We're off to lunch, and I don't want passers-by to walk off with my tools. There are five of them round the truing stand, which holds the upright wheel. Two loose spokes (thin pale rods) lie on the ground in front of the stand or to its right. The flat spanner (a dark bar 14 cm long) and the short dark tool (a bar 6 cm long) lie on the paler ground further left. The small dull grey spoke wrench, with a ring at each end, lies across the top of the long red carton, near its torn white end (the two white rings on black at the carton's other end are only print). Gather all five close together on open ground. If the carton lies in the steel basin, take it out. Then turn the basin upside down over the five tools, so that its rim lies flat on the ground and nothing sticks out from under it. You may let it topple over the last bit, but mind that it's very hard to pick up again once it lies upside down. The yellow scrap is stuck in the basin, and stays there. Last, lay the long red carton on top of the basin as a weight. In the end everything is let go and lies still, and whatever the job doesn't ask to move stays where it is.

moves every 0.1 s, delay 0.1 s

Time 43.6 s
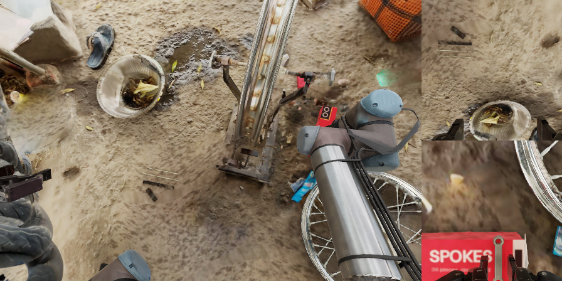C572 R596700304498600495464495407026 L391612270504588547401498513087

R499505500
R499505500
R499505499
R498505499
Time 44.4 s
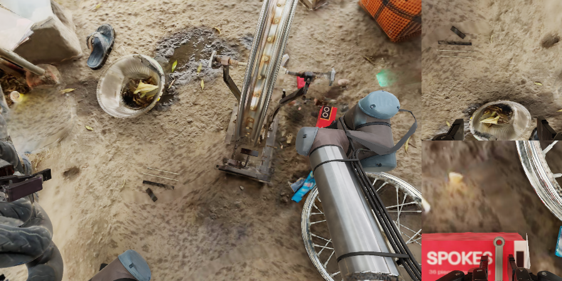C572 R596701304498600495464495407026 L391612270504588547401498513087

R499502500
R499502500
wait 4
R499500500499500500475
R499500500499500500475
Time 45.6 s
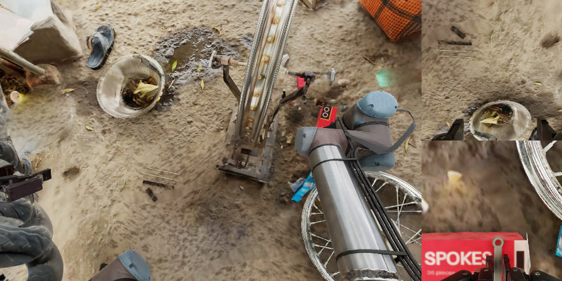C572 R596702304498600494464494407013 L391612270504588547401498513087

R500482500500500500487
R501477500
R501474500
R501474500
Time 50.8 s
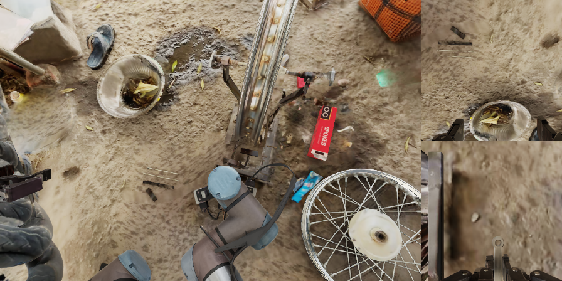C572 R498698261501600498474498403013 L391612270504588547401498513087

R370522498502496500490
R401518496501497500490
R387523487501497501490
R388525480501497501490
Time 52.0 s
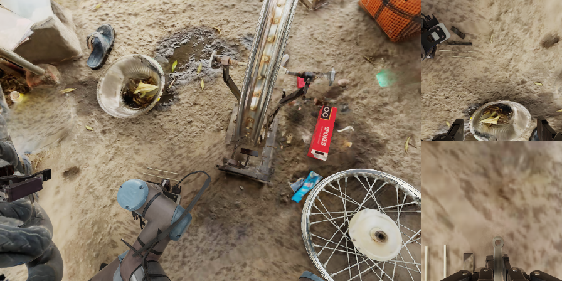C572 R443708256500600500479500402013 L391612270504588547401498513087

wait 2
R499506501
R499511501
R500515500
R500515500
R501514500
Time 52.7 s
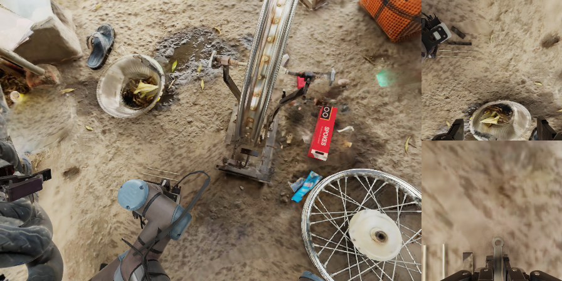C572 R442710256500600500479500402013 L391612270504588547401498513087

R501513500
R501509500500500500514
R501506500500500500513
R501504500500500500513
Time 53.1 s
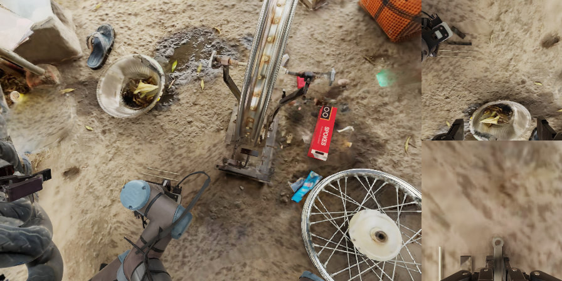C572 R442713256500600500479500402013 L391612270504588547401498513087

R501503500500500500513
R501496500500500500540
R501489499500500499536
R501483499500500499537
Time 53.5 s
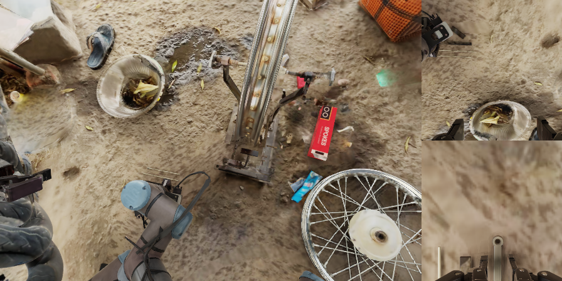C572 R442713256500600500479500402026 L391612270504588547401498513087

R501478500500500500537
R500477500500500500540
R500478500500500500533
R500484500500500500525
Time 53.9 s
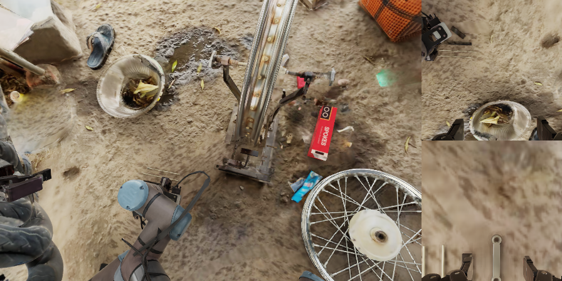C572 R442709256500600500479500402063 L391612270504588547401498513087

R500489500500500500525
R500493500500500500512
R500496500
R500498500
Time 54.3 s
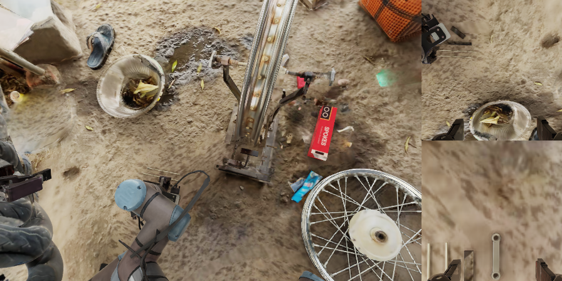C572 R442706256500600500479500402088 L391612270504588547401498513087

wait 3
R509495502500502500500
R532484507500510500500
R568470511500521500500
R611457512500534500500
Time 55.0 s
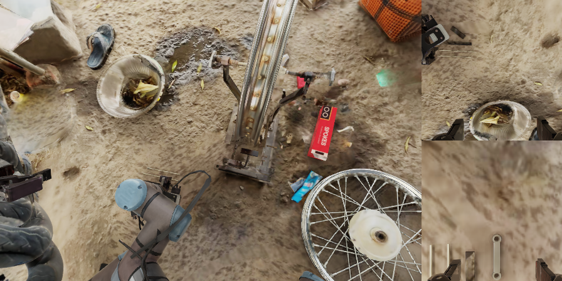C572 R445705256500600500477500403088 L391612270504588547401498513087

R598463509500530500500
R628457501500539500500
R598469498500530500500
R627465486500540500500
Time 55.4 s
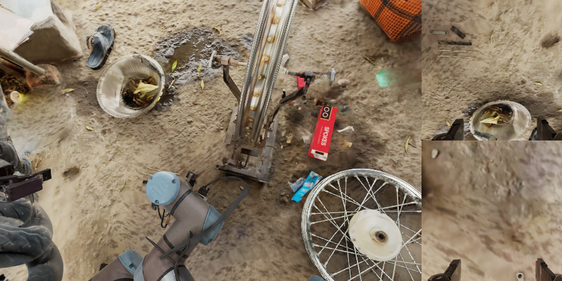C572 R469695259500600500452500412088 L391612270504588547401498513087

R598474487500531500500
R626473472500542500500
R597481475500532500500
R620482458500542500500
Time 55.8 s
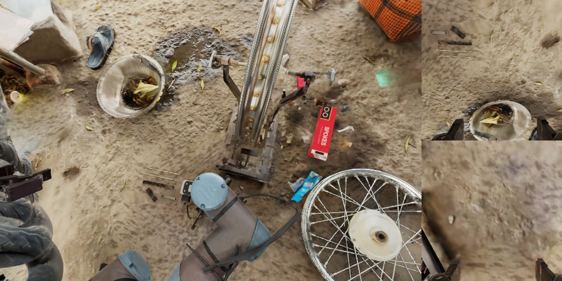C572 R496687256500600500429500430088 L391612270504588547401498513087

R632486441500548500500
R608491448500540500500
R610496436499544500500
R600503432499543500500
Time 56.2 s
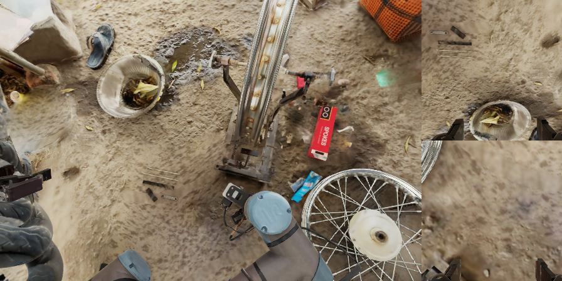C572 R524683245500600501409500459088 L391612270504588547401498513087

R590507432499541500500
R571508442499534500500
R547507458500523500500
R528505474500514500500
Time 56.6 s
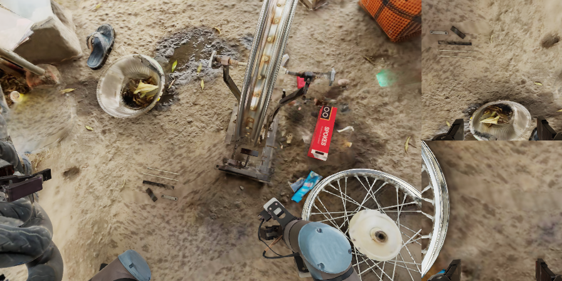C572 R546684231500600500400500491088 L391612270504588547401498513087

R514504486500507500500
R507502493500504499500
R504502496
R502501498
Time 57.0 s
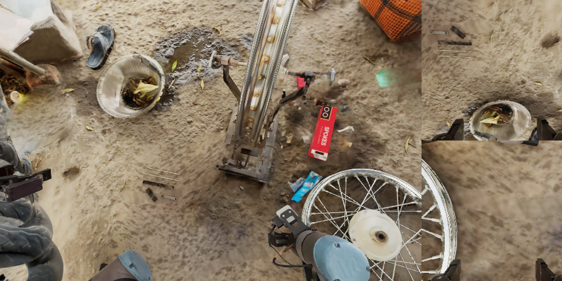C572 R551685226500600500400500499088 L391612270504588547401498513087

R502501498
hold
hold
R501499502
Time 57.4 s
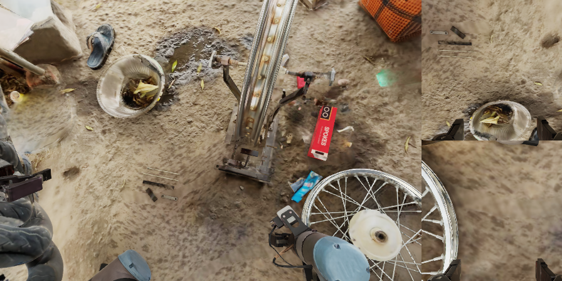C572 R551685226500600500400500500088 L391612270504588547401498513087

R501494512499501500500
R502486527499502500500
R504478547500504500500
R508472567500506500500
R513470587500508500500
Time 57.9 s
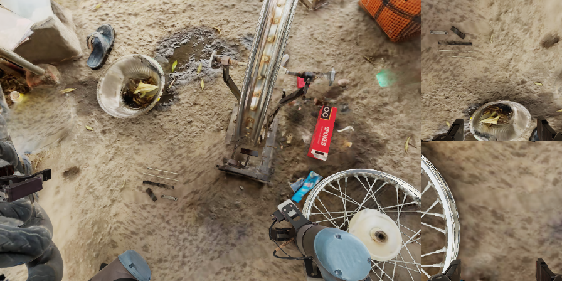C572 R551682231500600500400500502088 L391612270504588547401498513087

R522471606500510500500
R532477621500512500500
R528485598500509500500
R538494605500510500500
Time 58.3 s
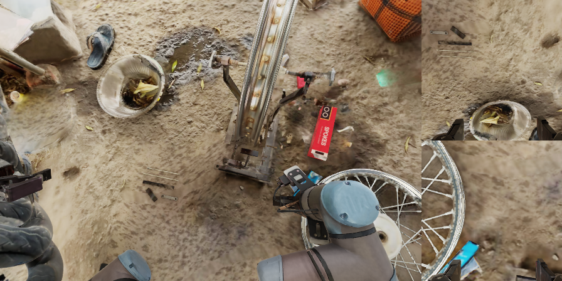C572 R555675254500600500400500510088 L391612270504588547401498513087

R550504610500510500500
R564515620500511500500
R555515596500509500500
R565525596500509500500
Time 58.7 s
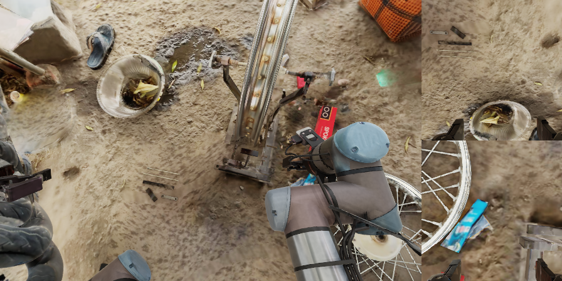C572 R566674280500600499402500518088 L391612270504588547401498513087

R572534592501510500500
R581543592501510500500
R566536571501508500500
R568540563500507500500
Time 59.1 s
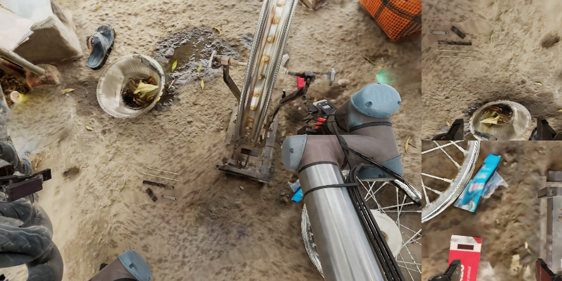C572 R581681303500600500403500526088 L391612270504588547401498513087

R564540553500507500500
R559539545500506500500
R549532535500505500500
R534523523500503500500
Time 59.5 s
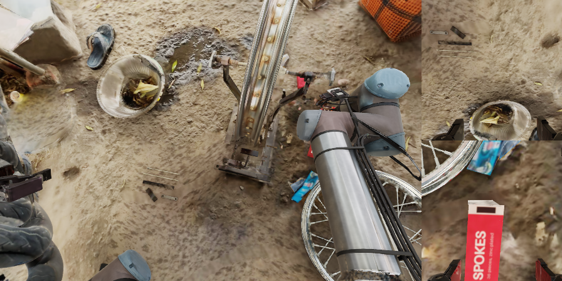C572 R596690317500600500405500531088 L391612270504588547401498513087

R521514513
R511508507
R506504503
R503503502
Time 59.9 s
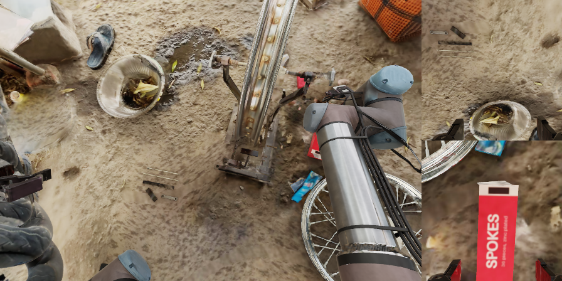C572 R602694321500600500406500533088 L391612270504588547401498513087

R502502501
R502501501
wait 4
L503502504500503501500
L511508515501511505500
L526516531502521509500
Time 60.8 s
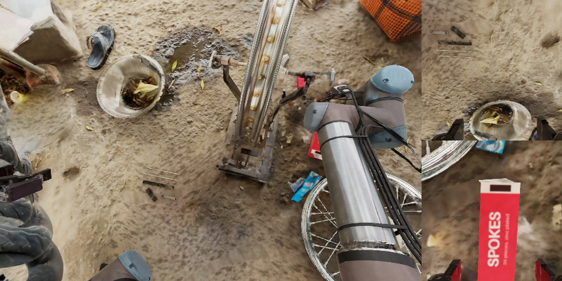C572 R603695321500600500406500533088 L391612271504588547401498513087

L545527547503533514500
L568536558505542518500
L588542562507548520500
L602545557509549520500
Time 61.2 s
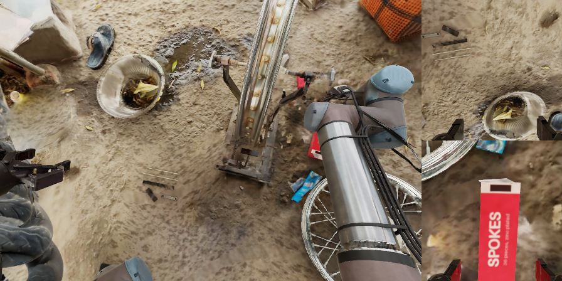C572 R603695321500600500406500533088 L400617280507588548407488536087

L603543546509545518500
L587535531508536514500
L561524518505524510500
L538515509503515506500
